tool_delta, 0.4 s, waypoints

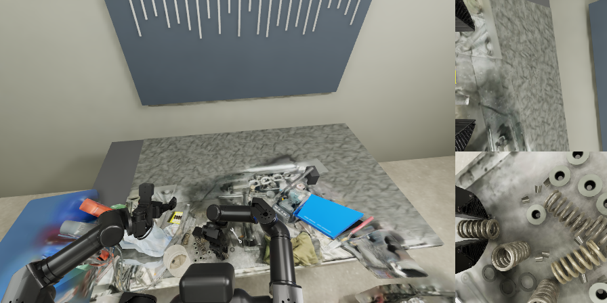R -42 1193 397, 19 98 -8, 40 0 92, 26. L -322 850 542, 5 58 81, 100 3 -9, 105. Camera 1214, -1 71 70, 100 2 0

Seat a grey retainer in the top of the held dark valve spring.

R498499493500501500489 L458519498494486514442
